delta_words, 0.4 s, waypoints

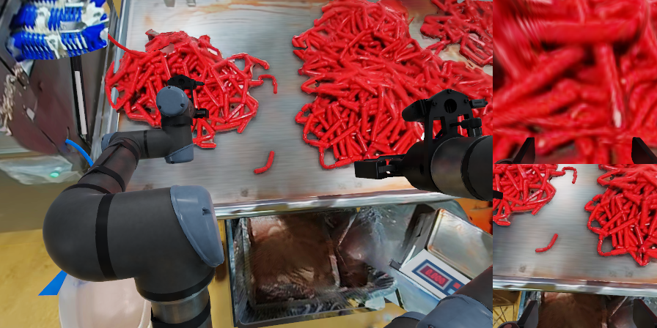R 283 463 253, -8 87 48, 99 0 17, 88. L -140 846 627, 0 86 51, 100 0 0, 88. Camera 879, 7 88 46, 100 -8 0

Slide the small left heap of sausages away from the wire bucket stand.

L right 2 away 35 tipaway 0
